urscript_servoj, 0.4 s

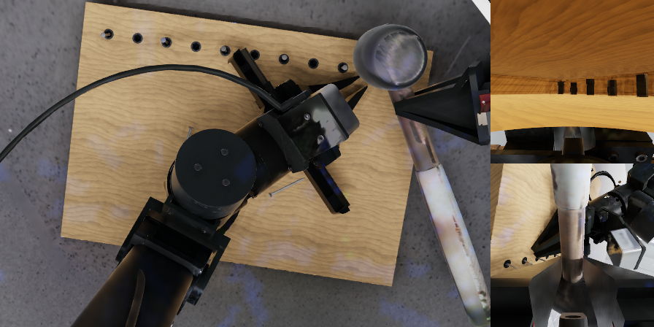R joints -2 139 94 -62 -63 -28, 391 -108 99, -13 89 -43, -17 41 90, 20. L joints -30 140 56 57 25 13, 403 -64 33, 49 -77 -42, 84 54 0, 9. Camera 428 4 708, -14 5 -99, -2 -100 -5
servoj([-0.0268, 2.4303, 1.6489, -1.0871, -1.0978, -0.4890]) # right
rq_move(194) # right
servoj([-0.5195, 2.4457, 0.9850, 1.0005, 0.4328, 0.2274]) # left
rq_move(226) # left

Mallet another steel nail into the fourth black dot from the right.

servoj([-0.0256, 2.4349, 1.6364, -1.0746, -1.0387, -0.4785]) # right
rq_move(255) # right
servoj([-0.4693, 2.3397, 0.8334, 1.0669, 0.4854, 0.2470]) # left
rq_move(228) # left
